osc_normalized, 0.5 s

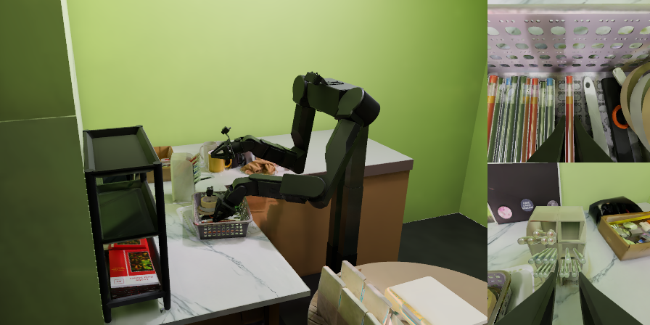R 462 -217 199, 91 -27 -31, -28 -96 1, 25. L 546 68 26, 58 -14 -80, -24 -97 0, 8. Camera 1010 1610 856, -33 -88 -34, -94 35 0

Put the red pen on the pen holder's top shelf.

[-0.090, 0.415, -0.021, -0.009, -0.412, 0.297, 0.43, -0.007, 0.001, 0.165, 0.004, 0.008, 0.003, 1.00]
